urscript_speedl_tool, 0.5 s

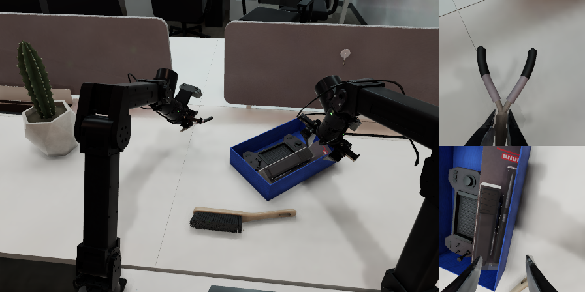R 264 556 622, -4 94 34, 69 27 -67, 49. L -101 614 826, 35 80 49, 84 -3 -54, 13. Camera 698, 0 65 76, 100 0 0

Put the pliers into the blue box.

speedl(in_tool([0.009, 0.065, -0.026, -0.02, 0.16, -0.20]), a=5) # right
rq_move(109) # right
speedl(in_tool([0.029, 0.141, 0.015, -0.19, 0.00, 0.21]), a=5) # left
rq_move(255) # left
